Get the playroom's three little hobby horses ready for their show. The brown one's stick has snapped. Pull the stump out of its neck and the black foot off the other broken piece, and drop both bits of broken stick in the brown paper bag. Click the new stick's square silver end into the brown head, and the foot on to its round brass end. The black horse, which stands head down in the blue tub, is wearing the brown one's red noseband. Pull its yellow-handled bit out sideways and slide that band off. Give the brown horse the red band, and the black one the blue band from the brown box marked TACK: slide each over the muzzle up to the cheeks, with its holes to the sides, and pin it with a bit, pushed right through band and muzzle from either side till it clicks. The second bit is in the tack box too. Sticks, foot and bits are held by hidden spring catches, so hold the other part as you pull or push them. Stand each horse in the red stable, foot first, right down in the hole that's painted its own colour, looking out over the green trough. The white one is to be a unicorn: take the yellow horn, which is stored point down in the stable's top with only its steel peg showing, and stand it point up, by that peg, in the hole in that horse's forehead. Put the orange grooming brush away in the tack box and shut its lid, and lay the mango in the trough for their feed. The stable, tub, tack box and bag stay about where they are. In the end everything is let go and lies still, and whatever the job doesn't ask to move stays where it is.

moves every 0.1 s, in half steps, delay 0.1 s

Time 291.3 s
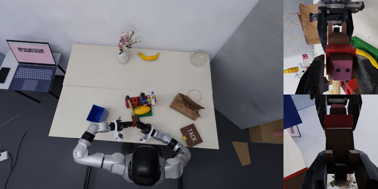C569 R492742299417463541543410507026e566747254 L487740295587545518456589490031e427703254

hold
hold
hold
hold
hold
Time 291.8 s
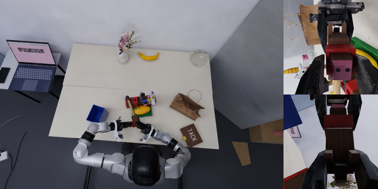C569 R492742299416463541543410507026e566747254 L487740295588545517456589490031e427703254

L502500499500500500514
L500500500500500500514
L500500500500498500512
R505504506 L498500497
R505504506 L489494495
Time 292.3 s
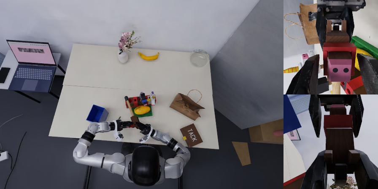C569 R491741298416461539545411508026e565747255 L487740295588545518456589491043e427703253

R505504506 L484490495
R504504505 L462486498493492497500
R502504503 L443484507486484495500
R501502502 L430490523469462485500
R501500502 L431498538456446477500
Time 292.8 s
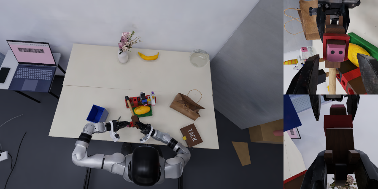C569 R491742299416462540544410507026e566747255 L479737296587544522460589480043e427700251

R497496507496500501490 L435510547446430473500
R494490509492500503490 L439514549443424472500
R491482519483500507490 L447524539440418475500
R488474524477502509490 L454532529436418477500
R480464534467502512490 L465546506434420481500
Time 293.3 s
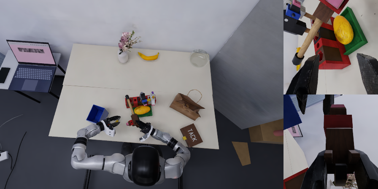C569 R490740302417465544545412514026e565747256 L467742304574546549499574432043e427697247

R478458541462502513490 L470556492433420482500
R475452548456502515490 L472570478433420482500
R476450549453504514490 L473578473433420482500
R479456545455504513490 L465584479435420478500
R481460541461502511490 L456586487435420475500
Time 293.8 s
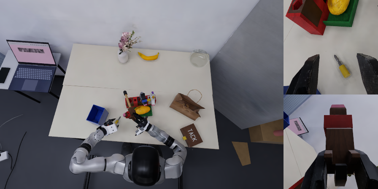C569 R485731312422473556554425538026e560748260 L461755301549564559552533421043e429693245

R485470531470502510490 L453578500444428474500
R488476524476502508490 L454566504452440478500
R492484513486500505490 L460542507469458485500
R493488507492500503490 L469526505480474490500
R496490501 L484512502490488497500
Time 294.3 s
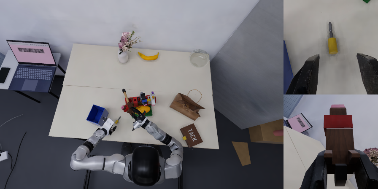C569 R484727318425479562558434548026e556748263 L454767302537575554582501443043e427697247

R496492498 L491506501494494499500
R495490496 L494502499
R495492496 L496502498
R495492496 L494502499
R498494497 L494502499
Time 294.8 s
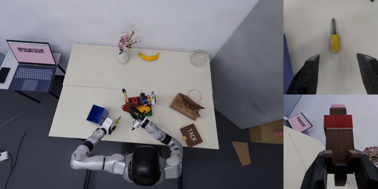C569 R483727318425480563558435549026e555747264 L454768302537576554583499445043e427698248

R498494497 L494502499
R499496498
hold
hold
hold
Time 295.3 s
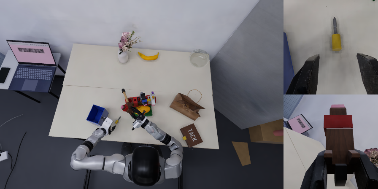C569 R483726317424479562558435549026e555747264 L453768302536576554584499445043e427699248

hold
hold
L505518506503498500489
L509536513503496500489
L518550524502494499493
L518552531
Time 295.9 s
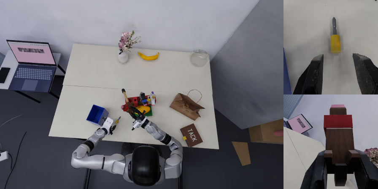C569 R483726318424479562558435549026e555747264 L455773304537575555585497447033e426703250

L516544528
L510532527
L504518519
L506510515
L503500510
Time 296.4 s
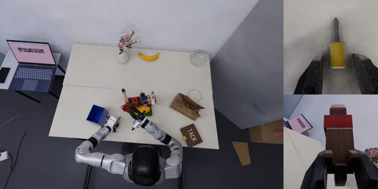C569 R483726318424479562558435549026e555747264 L457781308535576555586498448033e426712254

L506498508
L504496505
L505496506
L506494505
L506494505
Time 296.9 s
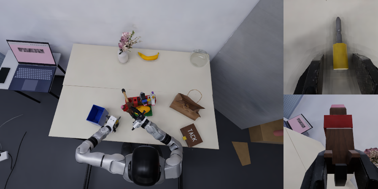C569 R483726318424479562558435549026e555747264 L457781308535576555586498448033e426713254

L505496504
L502498503
hold
hold
L502500499500500500467
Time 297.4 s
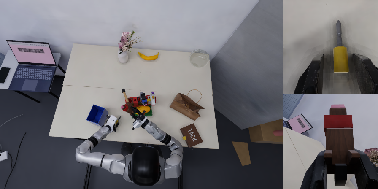C569 R483726318424479562558435549026e555747264 L458781309535576555585499448033e426713255

L500500500500500500467
L500500500500500500481
L502500499500500500486
L500500500500500500486
L502500499500500500486
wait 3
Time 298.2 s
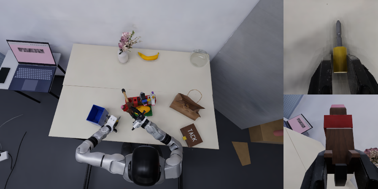C569 R483726318424479562558435549026e555747264 L458781309535576555586499448014e426712254

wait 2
L500490500
R502500499503502500490 L500480500
R506500498507504503490 L513446511510504490490
R509498499510506503490 L525420521519510479490
R510502497511506502490 L548388532539520459490
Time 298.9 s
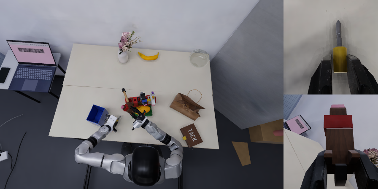C569 R484725317426476563560435546026e555748263 L459774310539572558584499445014e426710253

R510504497513508501490 L563372539556528447490
R511504495514508502490 L555352522573536444490
R512504496514508499490 L536342506584540449490
R511502495513508501490 L517356483582540463490
R508502494513506501490 L505374469576534475490
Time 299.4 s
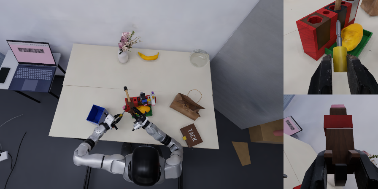C569 R486725317429468563563432536026e556749262 L470745313574519565566500425014e425708251

R508506497507506500490 L496416468552522487490
R504506495504502499490 L495446476534514493490
R503506498 L495476489516506498490
R500504497 L495490496507502500490
R500504500 L494498499
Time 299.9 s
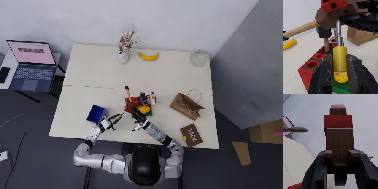C569 R487725316431466564564431533026e556749261 L470734308582498558557515419014e425709251

R500506500 L494500502
R500504500 L494500502
L494500502
L494500502
L495500504
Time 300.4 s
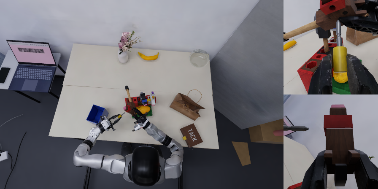C569 R487725316431466564564430532026e556749261 L470734308582498557557516419014e425709251

hold
hold
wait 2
L504498505502502496490
L507496510503504490490
L506496508501502492490
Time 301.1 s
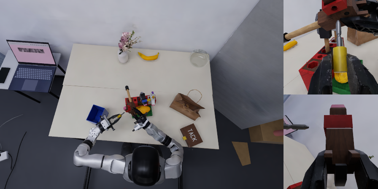C569 R487725316431466564564430532026e556749261 L470734309582496557557515419014e425709251

L509490509
L513486508500500497490
L512486506
L508494501
L506498498
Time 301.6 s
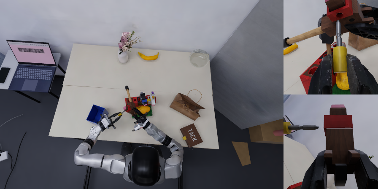C569 R487725316431466564564430532026e556749261 L471732311582494558558514420014e425711252

L506498498
L506498498
L506498498
L504498499
hold
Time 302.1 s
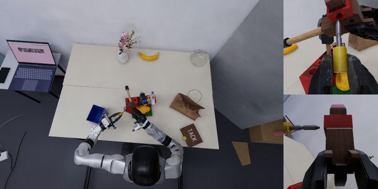C569 R487725316431466564564430532026e556749261 L471732311582494558558514420014e425711252

hold
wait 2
L503500498501504502490
L505498496500506503490
hold
L500498500
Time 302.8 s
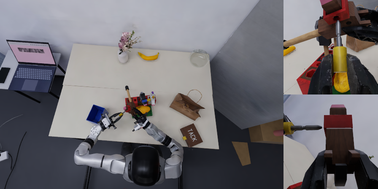C569 R487725316431466564564430532026e556749261 L472732310583494555555514418014e425711252

L500498503
L501496502
L501496502
L501496502
L502494503
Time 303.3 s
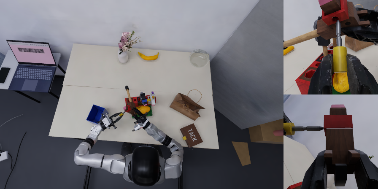C569 R487725316431466564564430532026e556749261 L473731311584494555555514418014e425710252

L502494503
L505490504
L508488504
L505492504
L505492504
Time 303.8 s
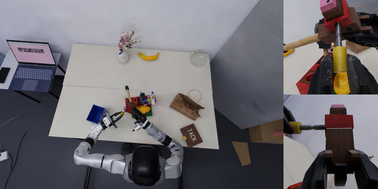C569 R487725316431466564564430532026e556749261 L474729312583494555555514418014e425709252

L506490505
L511486505
L511488505
L509488506
L509486506
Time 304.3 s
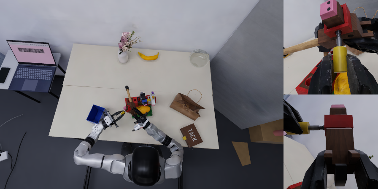C569 R487725316431466564564431532026e556749261 L476727313583495555556514418014e426708252

L511484505
L511484505
L511484505
L511484505
L511484505
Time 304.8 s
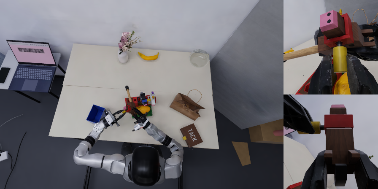C569 R487725316431466564564430532026e556749261 L478725314583495555556514418014e426707252

L511484505
L507488503
L504490502
L503492500
L503492500
